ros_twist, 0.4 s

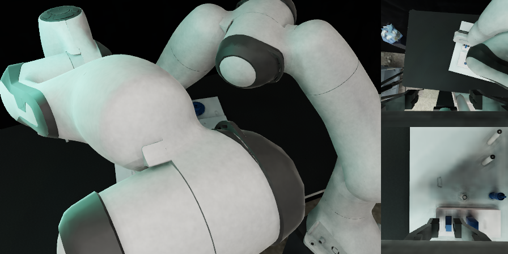R 512 100 35, 2 1 -100, -26 -97 -1, 21. L 332 249 330, 2 1 -100, 0 -100 -1, 78. Camera -301 328 961, 61 -32 -72, -46 -89 0

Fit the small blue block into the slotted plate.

right_twist: {linear: {x: 0.047, y: -0.173, z: 0.002}, angular: {x: -0.01, y: 0.00, z: 0.00}}
right_gripper: {position: 0.034}
left_twist: {linear: {x: 0.000, y: 0.000, z: 0.000}, angular: {x: 0.00, y: 0.00, z: 0.00}}
left_gripper: {position: 0.078}
